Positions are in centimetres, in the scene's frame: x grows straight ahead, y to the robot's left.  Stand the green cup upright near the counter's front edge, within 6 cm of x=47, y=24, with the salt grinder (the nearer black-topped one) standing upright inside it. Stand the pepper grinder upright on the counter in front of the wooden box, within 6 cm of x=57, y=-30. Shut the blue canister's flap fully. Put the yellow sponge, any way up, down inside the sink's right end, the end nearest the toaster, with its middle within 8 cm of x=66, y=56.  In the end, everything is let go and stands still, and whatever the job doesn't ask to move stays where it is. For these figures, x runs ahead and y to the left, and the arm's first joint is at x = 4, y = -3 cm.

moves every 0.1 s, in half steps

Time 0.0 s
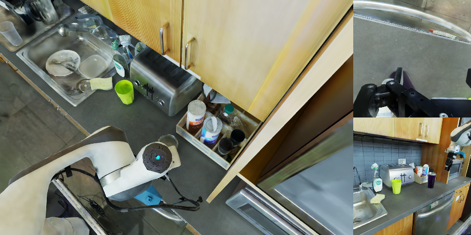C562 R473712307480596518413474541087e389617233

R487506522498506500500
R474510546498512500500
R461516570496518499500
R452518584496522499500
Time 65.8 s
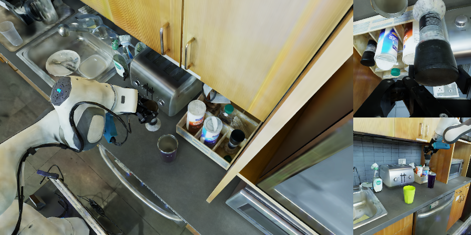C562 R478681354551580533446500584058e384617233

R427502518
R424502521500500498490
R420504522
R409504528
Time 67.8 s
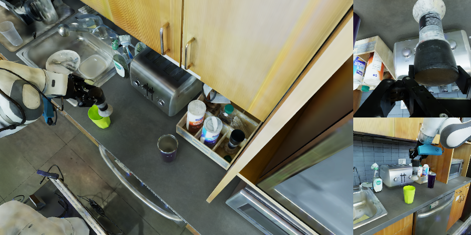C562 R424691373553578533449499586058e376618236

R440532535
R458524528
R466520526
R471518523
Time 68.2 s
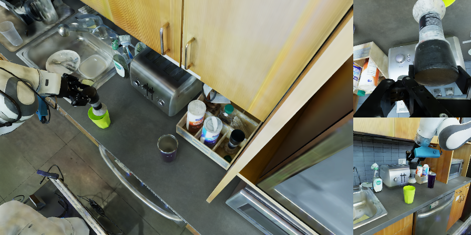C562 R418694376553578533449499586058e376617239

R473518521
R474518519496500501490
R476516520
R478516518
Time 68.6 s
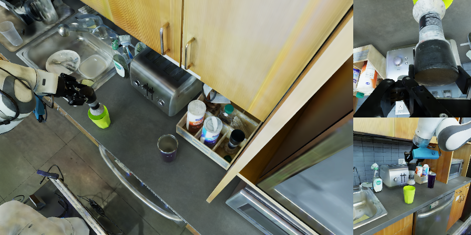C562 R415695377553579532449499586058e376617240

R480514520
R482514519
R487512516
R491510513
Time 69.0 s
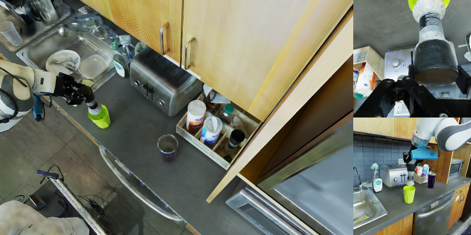C562 R413696378553579532449499586058e376617242

R494508511
R496508509
R496508509
R496506509
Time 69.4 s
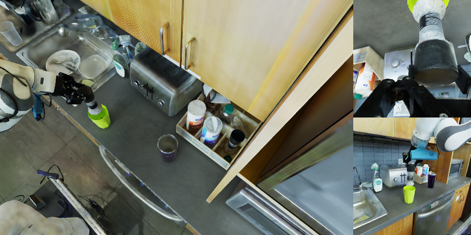C562 R412696378553579532449499586058e376617242

R496504507
R499502504
hold
hold
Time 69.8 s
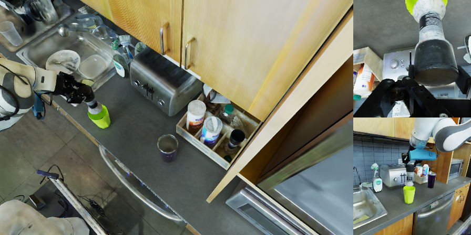C562 R412697380552579531449500586058e377616244

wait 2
R498514498
R498528498
R498550498498500502490
R501568496
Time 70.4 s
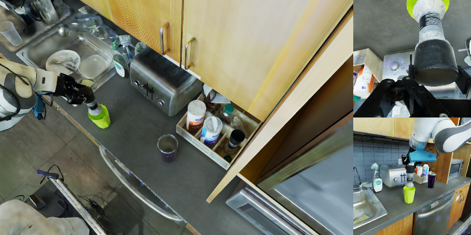C562 R412700379553580530449502586058e377616246

R500582498
R500584502
R497566504505500503490
R497558504505500503490
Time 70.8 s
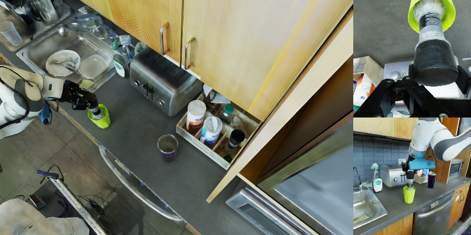C562 R412710379553580528450503586058e378615250

R495550503507498504490
R496546501507498504490
R496536499505500503490
R496532499505500503490
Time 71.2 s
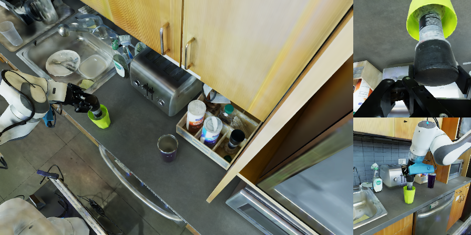C562 R413715379552580528449503586058e380615253

R494528501506500501490
R494528501506500501490
R494530499505498503490
R494530499505498503490
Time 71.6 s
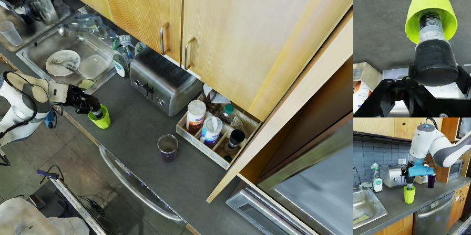C562 R412718379553580528450503586058e380615255

R494530499505498503490
R494526499505500503490
R494522499505500503490
R494516499505500503490
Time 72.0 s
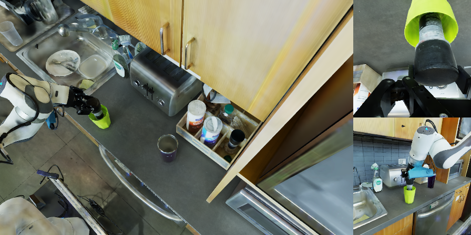C562 R413720379553580528450503586058e381615256

R494512499505500503490
R494510499505498503490
R494510499505498503490
R495508497
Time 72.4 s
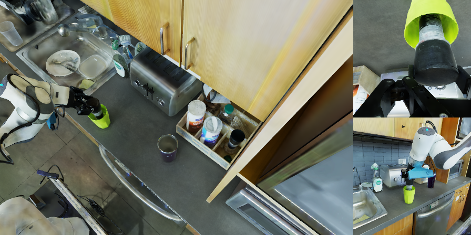C562 R412721380552580529449501586058e381615256

R497506495
hold
hold
R501500496
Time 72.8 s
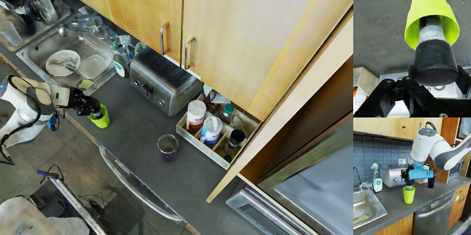C562 R412722380551580530449500586058e381615256

R501500496
hold
hold
hold
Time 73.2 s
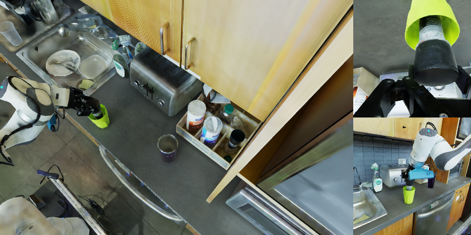C562 R412722379551580531449500586058e381615256

hold
hold
R500500498500500500523
R500500498500500500523
R500500498500500500523
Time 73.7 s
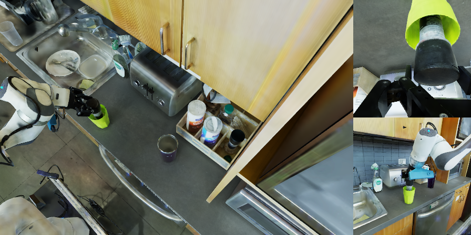C562 R412722379551580531449500586069e381615256

R500500500500500500516
R498500500500500500507
hold
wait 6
R495482497
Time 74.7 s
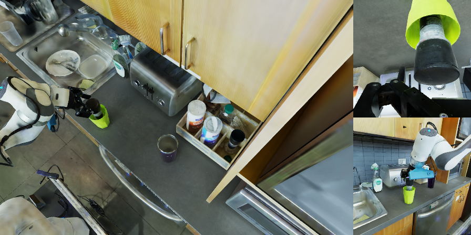C562 R412722379551580531449500586080e381615255

R491464494
R488436489
R489416483
R515414477496504499500
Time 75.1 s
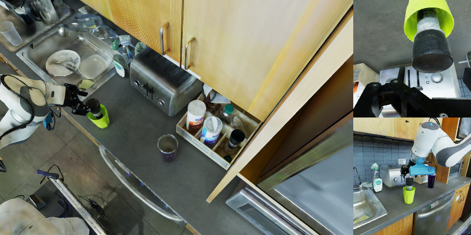C562 R411714379551580532449498586080e379615250

R540420473496506497500
R567446473494508499500
R585468474494508499500
R591488476494508501500
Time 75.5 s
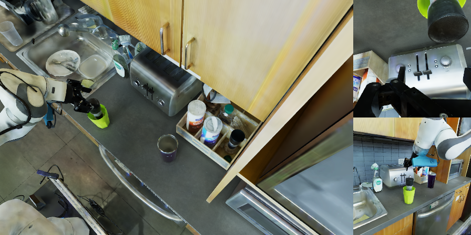C562 R420705376554578531452498588080e377616244

R595498474494508501500
R599500477496508501500
R598498481496506499500
R574498488
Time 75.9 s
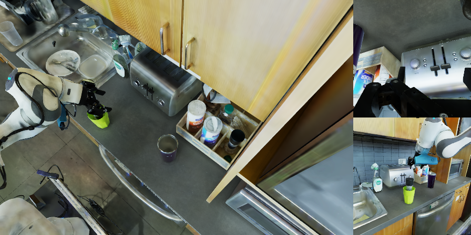C562 R434704372555579527458499591080e378616245

R575498491498502498500
R580500490498502498500
R594500489498502498500
R577502493
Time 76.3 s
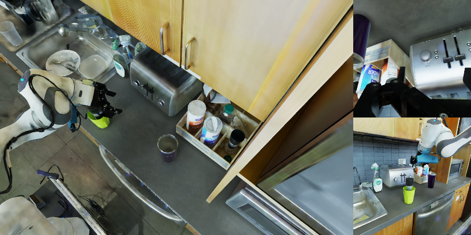C562 R444703370557578526460498592080e378616246

R579504494496502499500
R582506496496502499500
R595504497496504499500
R577504501
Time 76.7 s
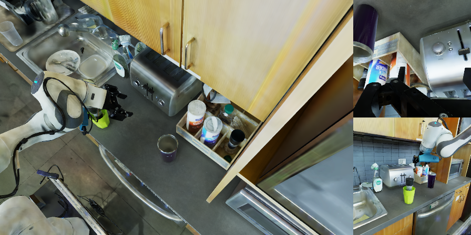C562 R456703367558578524464498593080e380615247

R583502505496502499500
R587502505498502500500
R599500504498502500500
R582502507
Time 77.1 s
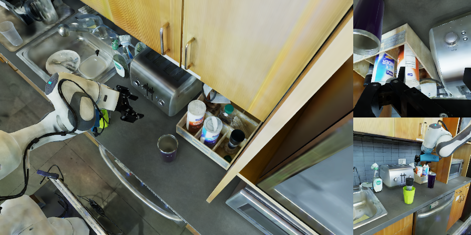C562 R466702365560577523467498594080e382615250

R587504505496502499500
R591504506496502499500
R601502504496504499500
R584504507
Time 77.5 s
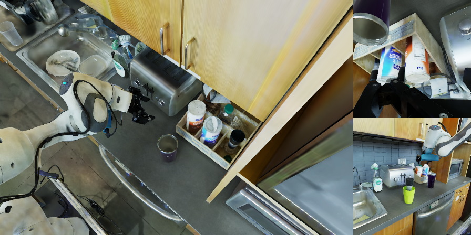C562 R479701363561577520470498595080e386614253

R589504506498502500500
R593504507498502500500
R606502503498504500500
R589504506
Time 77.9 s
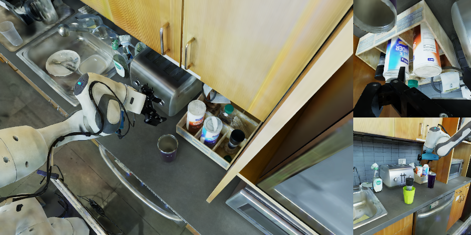C562 R490701361562576519474498596080e391614256

R591504506
R595506505498502500500
R606504503498504500500
R589506504
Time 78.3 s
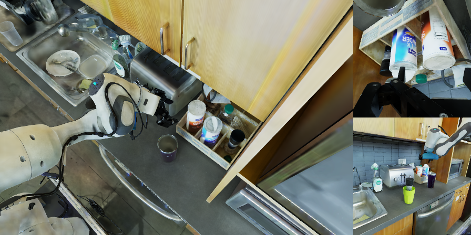C562 R502700359563576517477498597080e397614259

R593506505496502499500
R597506505496502499500
R608504502496502499500
R591506504
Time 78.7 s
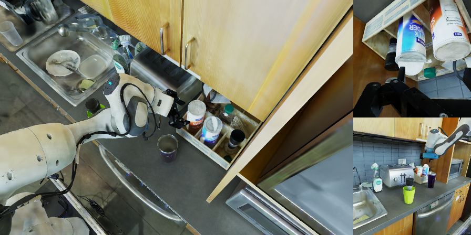C562 R513699357564576515480498598080e402615262

R595508503498502500500
R599508504498502500500
R610508502498504498500
R591508504
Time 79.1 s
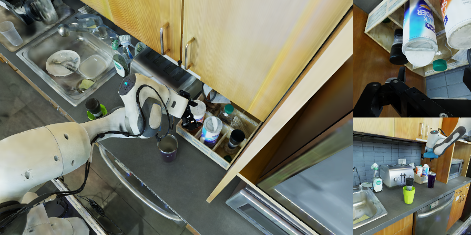C562 R523699356564575513483498598080e408616265

R595518507
R594524509498500500500
R594526509
R590534510498500500500
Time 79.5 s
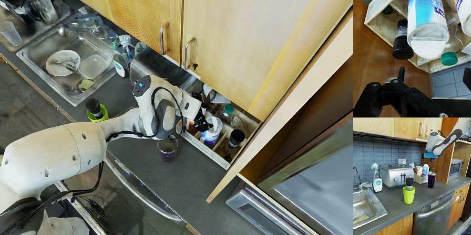C562 R535700355565575512485497599080e415619268

R579540514
R566542516
R558540516
R546530513
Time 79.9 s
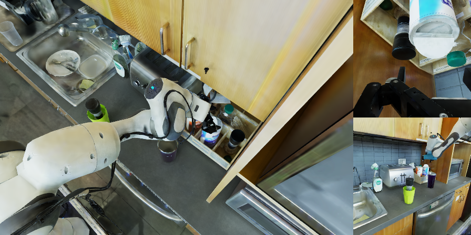C562 R542704355565575511486497599080e421621271

R540526512
R536524511
R534524511
R535526509
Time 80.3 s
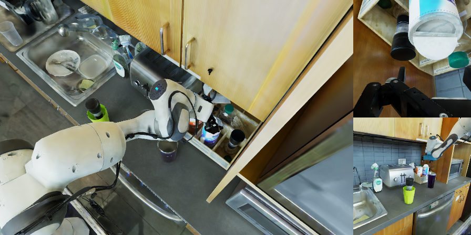C562 R544706356565575511485498599080e424622272

R535528509
R533528509
R529524510
R525518509
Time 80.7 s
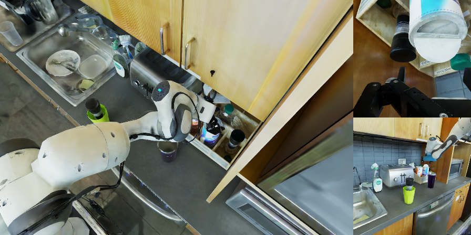C562 R546708356565575511485498599080e425623273

R523514509
R521512508
R519512506
R519514506
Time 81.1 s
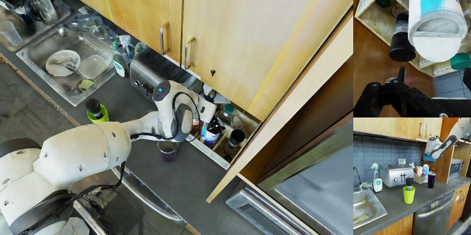C562 R547708356565575511485498599080e426624273

R517514506
R513510505
R507504506
hold
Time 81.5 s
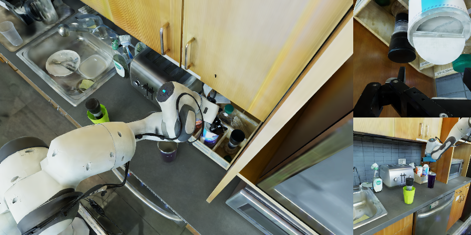C562 R549710357565575511485498599080e428625274

R498496502
R496496501
R494498499
R495500497
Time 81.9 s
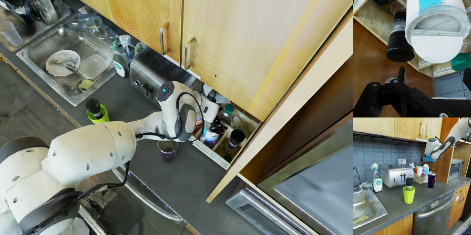C562 R549710357565575512484498599080e428625274

R495500495
R497500495
R497500495
R495500495
R495500497
R495500497
R495500497
R495500495
R497498495
R497498495
R496496497
R498498498
hold
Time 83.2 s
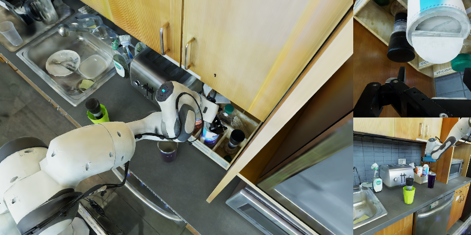C562 R549710357565575512484498599080e428625274

hold
hold
hold
R500500500498502500460
R500500500498502500460
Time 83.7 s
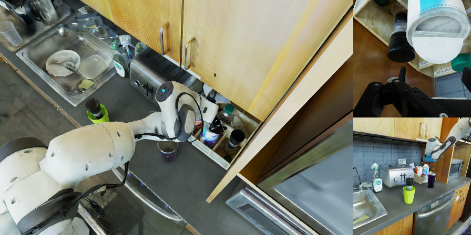C562 R549710357565575512485498599073e428625274

R500500500498502500460
R500500500498500500460
R500500502500500500460
R500500502500500500460
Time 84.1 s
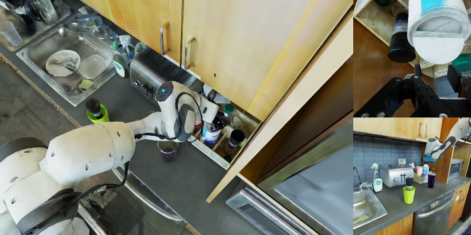C562 R549710357565575511485498599037e428625274

R500500502500500500460
R500500502500500500467
R502500500500500500477
R502500500500500500485
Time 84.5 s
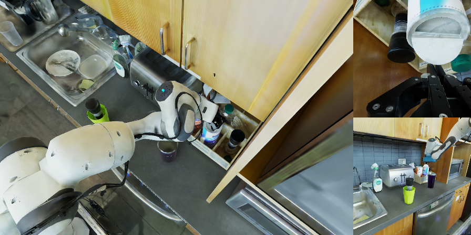C562 R548710357565575511485498599003e428625274

R502498498500500500495
hold
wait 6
R492500500
R482502500
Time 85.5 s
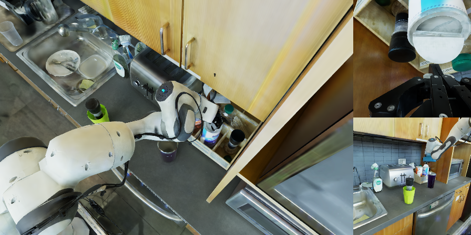C562 R548710357565575511485498599001e428625274

R468502498
R455504493
R445504489
R440504484
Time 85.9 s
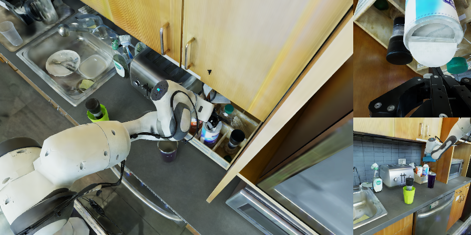C562 R544709357565575512484498599001e425624273

R440508484
R440514482
R448522483
R456526487
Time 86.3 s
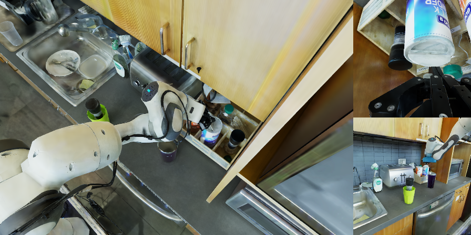C562 R537711356565575511485499599001e421621272

R469522490
R479522492
R485522493
R489522496
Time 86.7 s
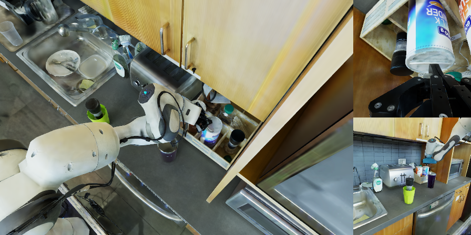C562 R535713356565575510485499599001e420621272

R490522498
R492522500
R494526501
R495524503
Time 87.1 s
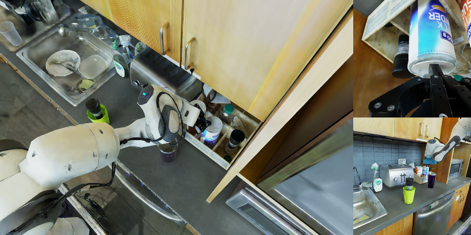C562 R534715354566575509486500599001e420621272

R495522505
R496518507
R496516509
R496516509
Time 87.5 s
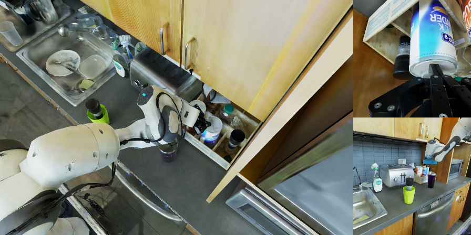C562 R534715354566575509486500599001e420621272

R496516509
R498514508
R499512506
R499512504
